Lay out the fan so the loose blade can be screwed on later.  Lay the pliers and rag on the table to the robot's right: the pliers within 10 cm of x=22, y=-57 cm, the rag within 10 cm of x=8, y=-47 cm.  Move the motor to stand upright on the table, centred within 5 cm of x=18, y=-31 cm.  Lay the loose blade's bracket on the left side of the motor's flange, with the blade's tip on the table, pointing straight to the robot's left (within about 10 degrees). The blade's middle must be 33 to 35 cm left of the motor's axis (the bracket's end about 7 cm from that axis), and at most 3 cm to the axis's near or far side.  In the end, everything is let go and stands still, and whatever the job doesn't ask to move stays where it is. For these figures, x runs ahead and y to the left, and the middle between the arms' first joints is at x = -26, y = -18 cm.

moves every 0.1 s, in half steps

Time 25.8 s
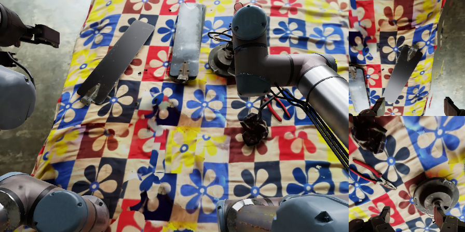C563 R565659385532586539416506554070 L420613356503587549400501505087

R416358670548524472500
R427380662543520475500
R437400652537518480500
R455430623528514485500
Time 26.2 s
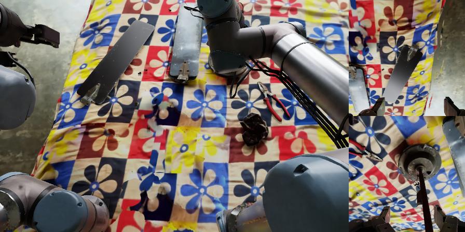C563 R557644405545574550422505563070 L420613356503587549400501505087

R469454596518510489500
R482474564511506494500
R490486538506502497500
R493494521
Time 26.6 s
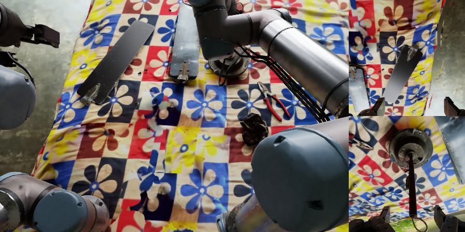C563 R554639414549570553424503565070 L420613356503587549400501505087

R496498511
R497500507
R499500504
hold
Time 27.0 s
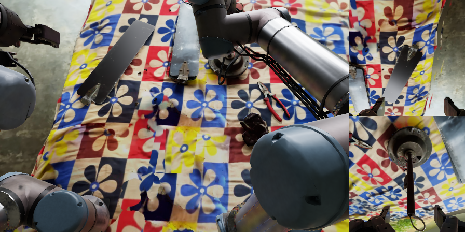C563 R554639415549569553424503565070 L420613356503587549400501505087

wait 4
R505506503
R509514509
R520528521502502500500
R531544531
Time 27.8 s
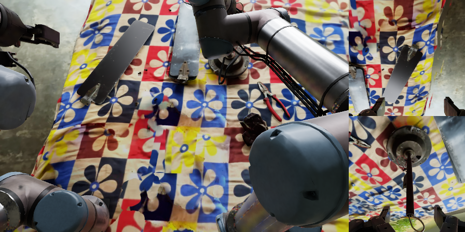C563 R555640416549569554424503565070 L420613356503587549400501505087

R539556542
R546564547
R544560546
R539554540
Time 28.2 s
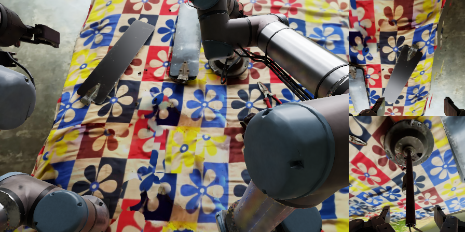C563 R559647422549569554425502566070 L420613356503587549400501505087

R531542529
R524532521
R516520512
R509512507
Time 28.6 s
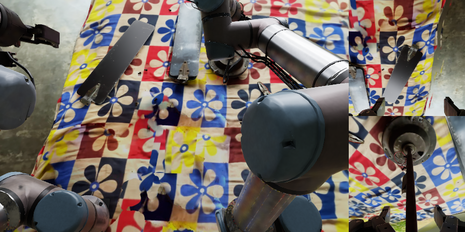C563 R562651425549569554425502566070 L420613356503587549400501505087

R507508503
R504506501
R504504499
R502502500
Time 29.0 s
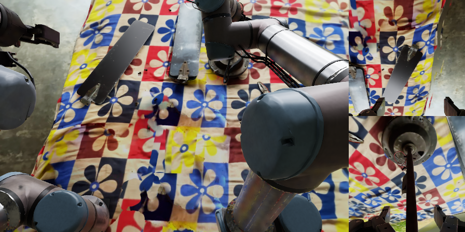C563 R563652425549569554425502566070 L420613356503587549400501505087

hold
hold
hold
R500500500500500500460
R500500500500500500460
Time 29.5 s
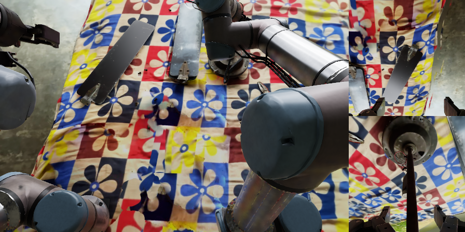C563 R563652425549569554425502566070 L420613356503587549400501505087

R500498500502500500460
hold
R500498500502500500460
R500496500500500500460
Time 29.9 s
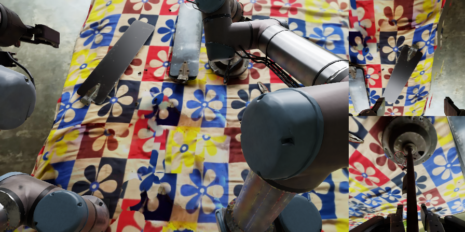C563 R563652425549568554425502566030 L420613356503587549400501505087

R500496500500498500470
R500496500500498500470
R502496502498498502483
R507494505499500504484
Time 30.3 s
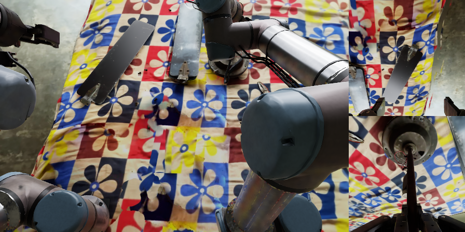C563 R563652425549569554424502565016 L420613356503587549400501505087

R514490510495500507484
R523486517493500509484
R528474522492500511490
R532462523492500513490
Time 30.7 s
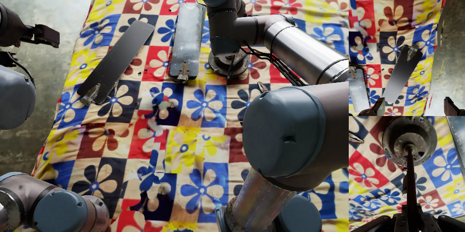C563 R565651426546572552424502565016 L420613356503587549400501505087

R530452522494500513490
R525440518496502511490
R518438513499502506490
R512442510
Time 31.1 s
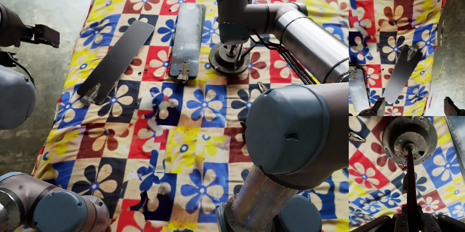C563 R568647428543576549424501565016 L420613356503587549400501505087

R507454507
R505464505
R503474504
R503478504
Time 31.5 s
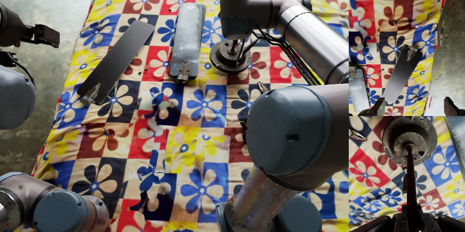C563 R568644429543576548424501565016 L420613356503587549400501505087

R502482502
R502482502
R502482502
R503484504
R503484504
R503484504
R501484504
R501484504
R501484504
R500486502
R500486502
R502486502
R502486502
R502486502
R499484496
R496484488504498501490
R489484467
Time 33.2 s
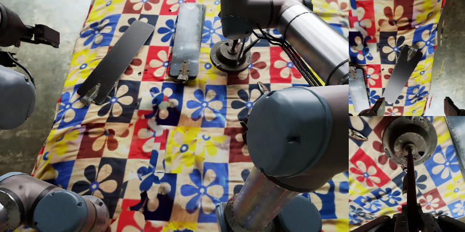C563 R568644428542576549424501565016 L420613356503587549400501505087

R482484450504496501490
R472482424504492499490
R464482402504490499490
R456484379502488500490
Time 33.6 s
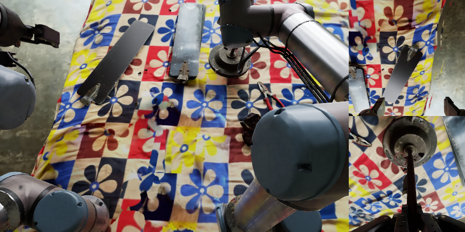C563 R565643420541576550422500563016 L420613356503587549400501505087

R451486362502488500490
R448490350502486500490
R446492343504486499490
R444496341504486501490
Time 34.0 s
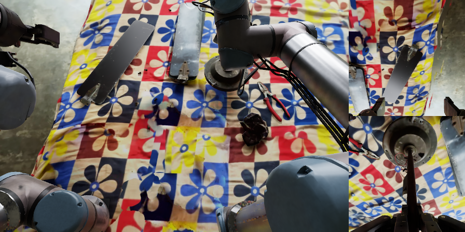C563 R559643402538577552419501558016 L420613356503587549400501505087

R446500339504486501490
R449508348504488501490
R451516358504488499490
R456524377504490499490
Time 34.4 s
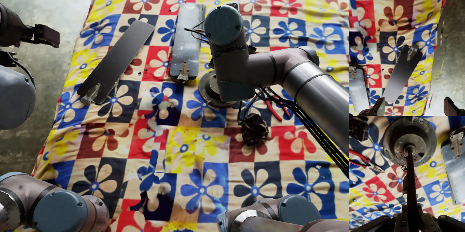C563 R552645383535576554416500554016 L420613356503587549400501505087

R461528393506492497490
R464528415507496495490
R467526432509498494490
R469522448511498492490
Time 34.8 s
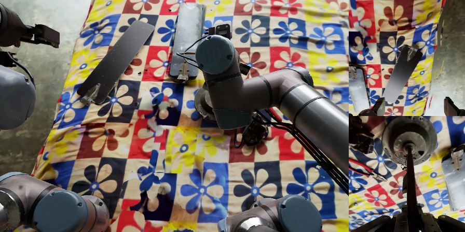C563 R548650371535575556414501551016 L420613356503587549400501505087

R471516458513500492490
R475508468513500492490
R475508472511500492490
R480506479509500492490
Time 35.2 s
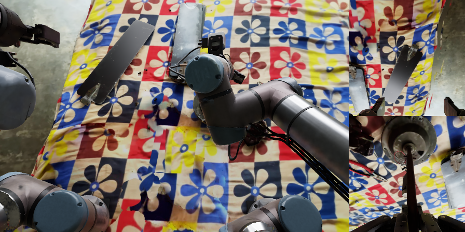C563 R545651367537571560414501551016 L420613356503587549400501505087

R485506484507500495490
R490504489505500495490
R495502495
R497502496
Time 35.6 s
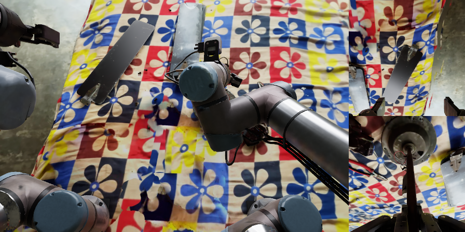C563 R543651365538569562414502551016 L420613356503587549400501505087

hold
hold
hold
hold
